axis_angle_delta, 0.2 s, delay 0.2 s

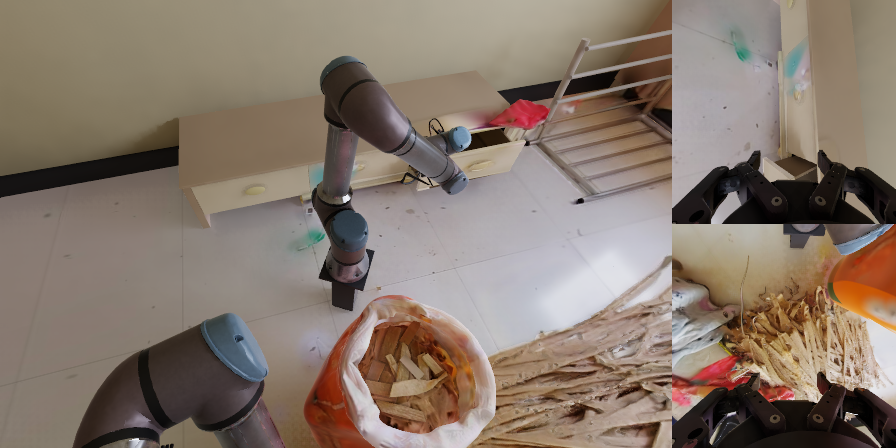R 381 -444 731, 49 1 -87, -3 100 -1, 88. L 141 882 405, -38 44 -82, -41 71 57, 87. Camera 139 -183 1349, -18 56 -81, 95 30 0

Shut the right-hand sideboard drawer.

right gripper: 8.8
left position: 7.6 -0.1 5.8; rotation: 0.54 -0.84 -0.02 13.4; gripper: 8.7
